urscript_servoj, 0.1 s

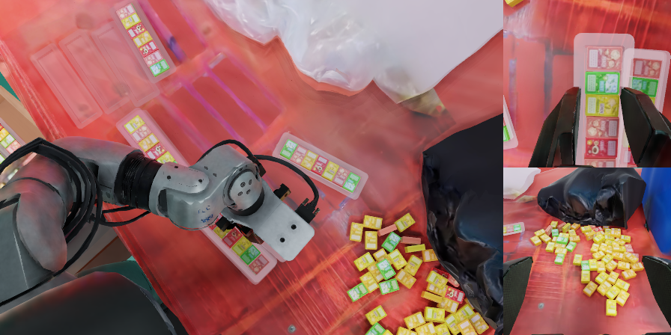R joints 46 -16 12 -47 4 1 6, 166 -139 171, 93 18 -32, 19 -98 2, 82. L joints -30 33 -36 -20 22 66 -63, 228 72 55, 11 -38 -92, -95 -31 1, 29. Camera 165 7 933, 10 17 -98, 87 -50 0
servoj([0.8002, -0.2783, 0.2075, -0.8149, 0.0629, 0.0101, 0.0965]) # right
rq_move(0) # right
servoj([-0.5313, 0.5816, -0.6351, -0.3485, 0.3906, 1.1567, -1.1041]) # left
rq_move(166) # left

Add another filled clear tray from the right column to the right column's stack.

servoj([-0.4136, 0.6077, -0.6796, -0.5111, 0.4315, 1.1907, -1.0745]) # left
rq_move(255) # left
